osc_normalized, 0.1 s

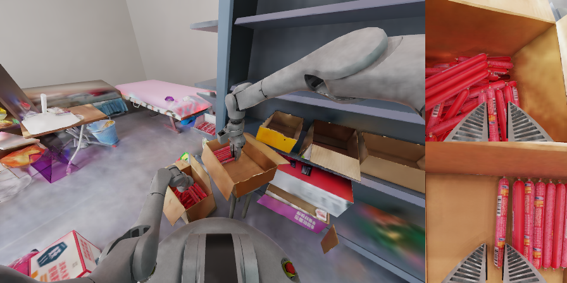R 596 -107 480, 7 -9 -99, 91 41 3, 25. L 595 179 207, 45 -7 -89, 53 -78 33, 28. Base. Camera 38 24 987, 81 0 -58, 0 -100 0

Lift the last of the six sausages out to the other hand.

[0.016, -0.004, 0.000, -0.004, 0.003, -0.012, 0.60, -0.013, 0.027, 0.094, -0.001, -0.047, 0.012, 0.51, 0.000, 0.000, 0.000]
